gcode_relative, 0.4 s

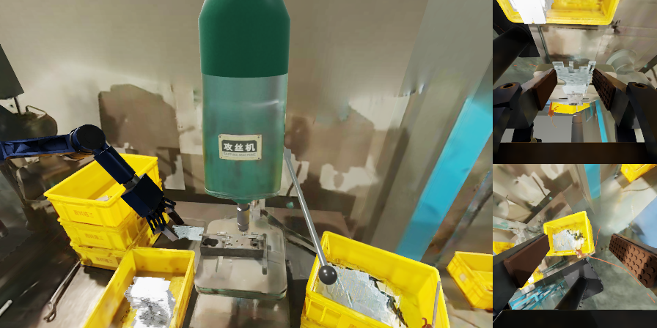R 246 -503 569, 55 2 -84, -52 -77 -36, 75. L 509 197 363, -2 -50 -87, 100 -4 0, 49. Base. Camera 12 -2 866, 87 0 -50, 0 -100 0

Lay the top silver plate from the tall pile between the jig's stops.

T2 G91 G1 X0.4 Y-8.2 Z-1.7 A0.3 B-0.1 C-0.2 S38.0
M100 (base) 0.1 0.0 0.1
